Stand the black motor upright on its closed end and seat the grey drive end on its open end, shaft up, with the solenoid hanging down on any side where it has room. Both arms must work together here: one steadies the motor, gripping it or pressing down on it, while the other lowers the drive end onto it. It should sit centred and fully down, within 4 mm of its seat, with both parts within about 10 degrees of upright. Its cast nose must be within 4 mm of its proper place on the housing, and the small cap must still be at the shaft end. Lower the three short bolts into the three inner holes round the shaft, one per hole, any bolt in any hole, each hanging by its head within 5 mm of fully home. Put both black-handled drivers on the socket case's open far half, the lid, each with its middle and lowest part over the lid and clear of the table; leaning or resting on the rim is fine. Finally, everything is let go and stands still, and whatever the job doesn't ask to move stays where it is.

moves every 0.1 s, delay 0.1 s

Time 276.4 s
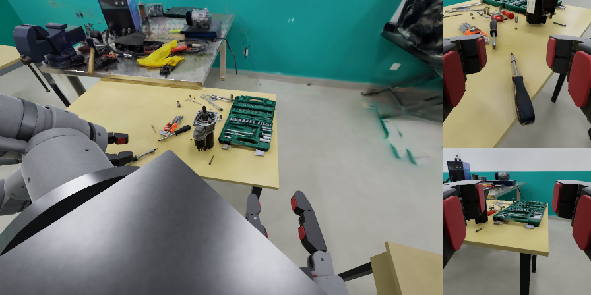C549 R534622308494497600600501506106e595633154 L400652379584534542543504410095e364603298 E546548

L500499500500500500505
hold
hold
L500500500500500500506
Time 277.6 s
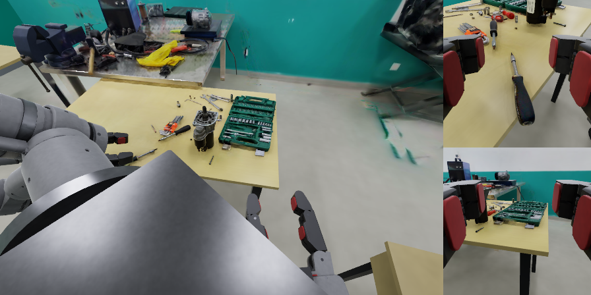C549 R534622308494497600600501506106e595633154 L400652379584534542543504410098e364603298 E546548

hold
L500500500500500500505
hold
hold
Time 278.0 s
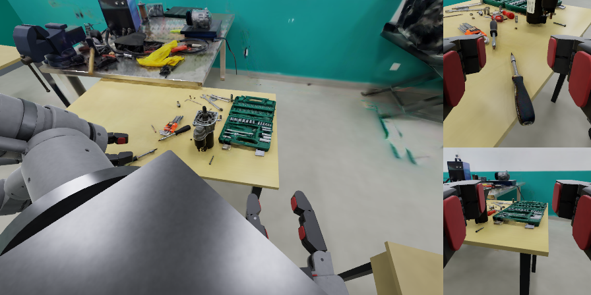C549 R534622308494497600600501506106e595633154 L400652379584534542543504410095e364603298 E546548

L500500500500500500505
hold
hold
hold
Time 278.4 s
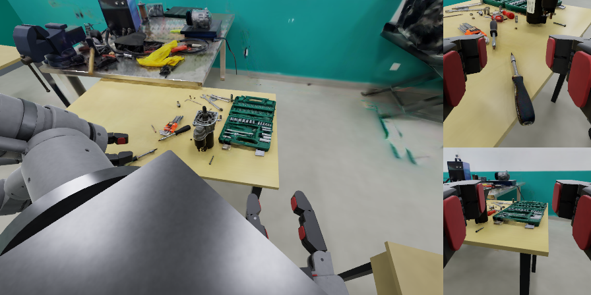C549 R534622308494497600600501506106e595633154 L400652379584534542543504410096e364603298 E546548

hold
hold
hold
hold
